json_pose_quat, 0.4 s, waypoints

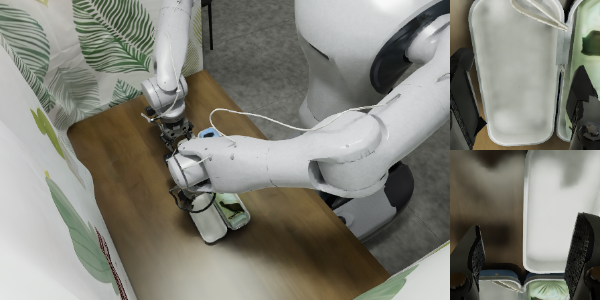R 428 -166 79, -3 0 -100, -100 -7 3, 58. L 458 24 75, -4 -20 -98, -100 1 4, 58. Camera 587 410 873, -28 -50 -82, -87 50 -1
{"right": {"position": [0.428, -0.166, 0.079], "rotation": [0.009, 0.730, -0.684, -0.011], "gripper": 0.058}, "left": {"position": [0.458, 0.024, 0.075], "rotation": [0.085, 0.701, -0.706, 0.056], "gripper": 0.058}}

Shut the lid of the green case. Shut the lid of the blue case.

{"right": {"position": [0.423, -0.145, 0.077], "rotation": [0.013, 0.726, -0.687, -0.018]}, "left": {"position": [0.479, 0.045, 0.075], "rotation": [0.085, 0.701, -0.706, 0.048], "gripper": 0.057}}
